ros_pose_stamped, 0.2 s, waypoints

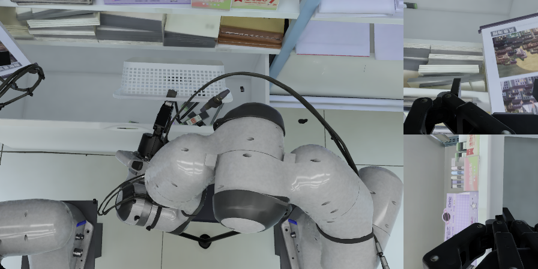R 323 38 504, 87 -34 36, 38 -3 -93, 6. L 348 422 675, 47 0 -88, -2 100 -1, 89. Camera -3 -8 1453, 23 -3 -97, -1 -100 3
right_pose: {position: {x: 0.3232, y: 0.0378, z: 0.5036}, orientation: {x: -0.293, y: 0.482, z: -0.655, w: 0.502}}
right_gripper: {position: 0.0060}
left_pose: {position: {x: 0.3478, y: 0.4217, z: 0.6747}, orientation: {x: -0.009, y: 0.970, z: -0.004, w: 0.245}}
left_gripper: {position: 0.0888}

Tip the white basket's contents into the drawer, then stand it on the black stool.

right_pose: {position: {x: 0.3196, y: 0.0410, z: 0.4991}, orientation: {x: -0.290, y: 0.485, z: -0.651, w: 0.507}}
right_gripper: {position: 0.0001}
